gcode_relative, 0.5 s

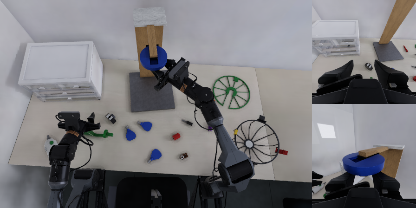R 408 10 468, 59 81 1, 81 -59 -1, 42. L 242 300 292, 80 1 -60, 3 -100 3, 58. Camera -6 -3 1088, 37 0 -93, 6 -100 2

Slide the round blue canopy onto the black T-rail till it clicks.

T1 G91 G1 X14.8 Y1.7 Z0.1 A0.0 B0.0 C-0.1 S0.5
T2 G91 G1 X0.0 Y-0.1 Z-0.1 A0.1 B0.0 C-0.2 S58.4
